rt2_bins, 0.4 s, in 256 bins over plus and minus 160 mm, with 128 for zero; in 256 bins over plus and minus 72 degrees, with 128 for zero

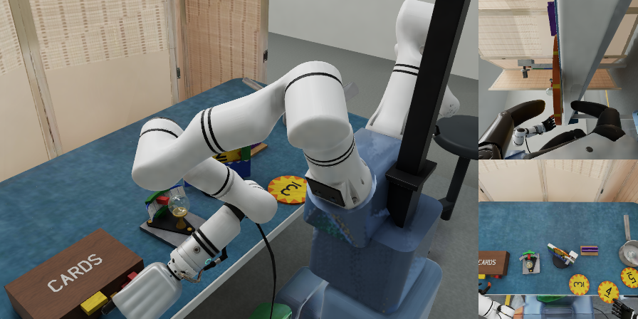R 161 -348 3, 74 67 5, 2 6 -100, 32, tips 1 93 123, -11 122 155, -18 81 95, -35 85 84, -51 84 72. L 262 427 76, 80 3 -60, -6 100 -3, 41, tips 2 87 130, 20 123 158, 26 76 99, 42 76 86, 54 81 69. Camera -267 719 762, 53 -65 -55, -77 -63 0

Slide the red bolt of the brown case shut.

0 127 132 128 128 129 118 255 129 131 120 128 118 124 128 128 128 128 128 128 128 128 128 141 86 124 134 135 127 172 128 129 127 128 126 128 128 128 128 128 128 128 128 128 128
